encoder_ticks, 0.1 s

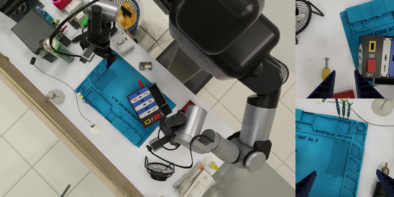R joints 3 -60 -18 -139 -62 83 -72, 345 -314 171, 55 16 -82, 28 -96 0, 103. L joints -59 50 -33 -126 64 109 31, 363 136 188, 31 -6 -95, -23 -97 -1, 34. Camera 352 21 1051, -6 -5 -100, -69 72 0
2078,1361,1839,467,1337,2992,1229,103,1382,2616,1675,619,2779,3292,2403,34

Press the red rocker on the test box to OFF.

2078,1361,1839,467,1337,2992,1229,103,1268,2598,1586,723,2900,3286,2379,8
